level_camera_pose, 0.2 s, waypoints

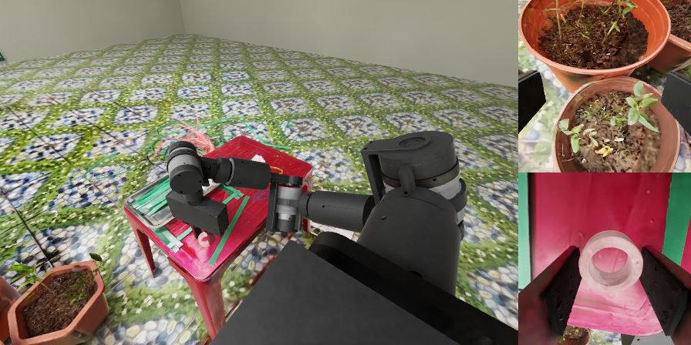R -158 576 382, 0 100 1, 91 0 -42, 40. L -644 720 -103, -61 67 42, 59 4 80, 86. Base. Head -52 40. Camera 601, 0 65 76, 100 0 0
R460644345500600501591500458040 L339680224439567542559504580086 B500500500 E500500

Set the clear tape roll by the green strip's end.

R460641346500600501591500458033
